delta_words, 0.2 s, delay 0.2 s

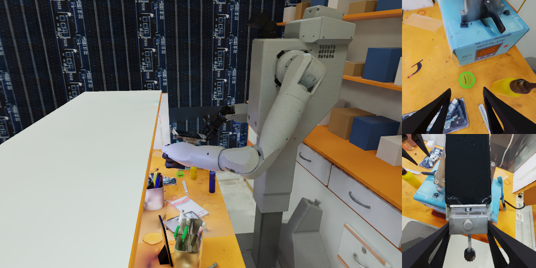R 27 594 1573, -67 72 -19, -39 -13 91, 62. L -125 674 1323, 13 71 70, 98 0 -19, 57. Camera 752, 0 34 94, 100 0 0

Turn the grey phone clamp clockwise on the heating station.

R right 1 near 2 cw 1 close 4 L right 0 tipaway 0 open 1
